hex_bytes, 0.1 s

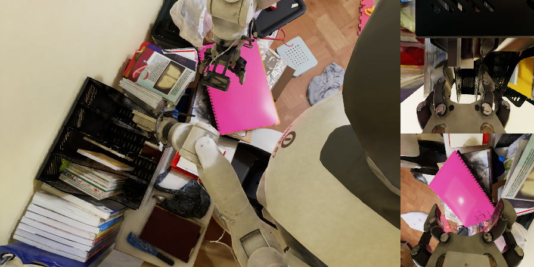R 67 755 296, -2 93 -36, -91 13 38, 120. L -163 839 171, -66 66 36, -44 4 -90, 55. Camera 987, 0 99 16, 100 0 0

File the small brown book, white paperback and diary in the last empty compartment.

80080080080080080000E7D47F87028037F480A887
